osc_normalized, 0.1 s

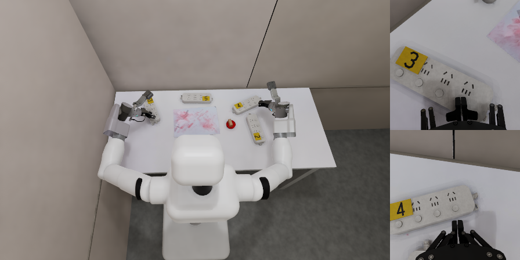R 621 -410 98, 69 17 -71, 24 -97 0, 0. L 562 303 53, 45 -36 -82, -63 -77 -1, 0. Camera -179 31 1250, 46 -1 -89, -1 -100 1

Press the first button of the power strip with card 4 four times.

[0.075, 0.020, -0.043, 0.000, 0.000, 0.000, 1.00, 0.016, -0.028, 0.049, -0.012, -0.014, 0.020, 1.00]
